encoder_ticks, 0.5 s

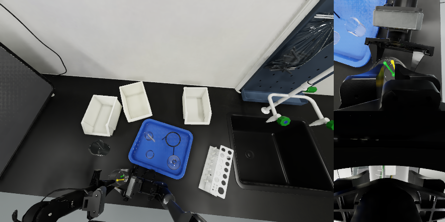R joints 59 138 -72 -25 -61 14, 235 226 61, 18 98 -4, -98 18 -2, 75. L joints 3 65 -45 -29 64 103, 216 223 161, 24 -48 -84, -97 -3 -26, 15. Camera 280 -5 776, 45 2 -89, 7 -100 1
2714,3618,1234,1758,1356,2209,75,2082,2786,1537,1720,2772,3223,15

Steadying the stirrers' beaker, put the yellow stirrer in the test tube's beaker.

2715,3618,1236,1772,1355,2214,72,2082,2786,1537,1720,2772,3223,15
